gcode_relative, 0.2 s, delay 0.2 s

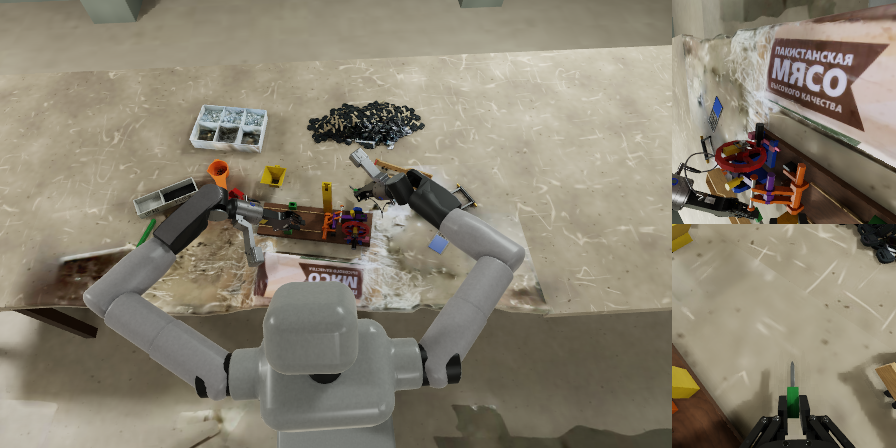R 598 -123 44, 48 38 -79, 61 -79 -1, 10. L 436 72 128, 9 -75 -65, -3 65 -76, 19. Camera -122 -22 1145, 48 -1 -88, -5 -100 -1

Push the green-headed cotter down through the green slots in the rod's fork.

T1 G91 G1 X-0.8 Y-0.2 Z0.6 A0.0 B0.0 C0.0 S0.0
T2 G91 G1 X0.0 Y0.0 Z0.0 A0.0 B0.0 C0.0 S18.3
